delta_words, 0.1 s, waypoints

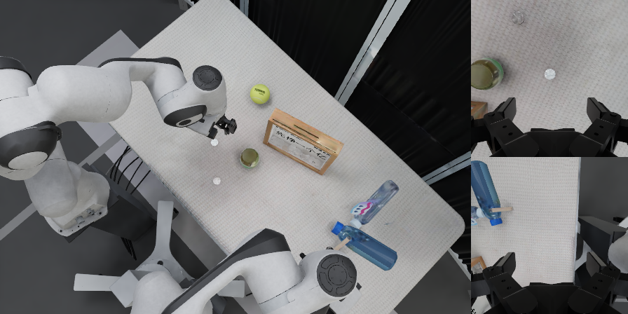R 164 1085 12, 0 100 2, -73 2 -68, 85. L -72 1292 451, 0 100 -1, -90 0 43, 85. Camera 1430, 0 97 26, 100 0 0

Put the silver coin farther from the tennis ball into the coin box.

R down 1 tipaway 0 L right 12 down 33 away 1 cw 9
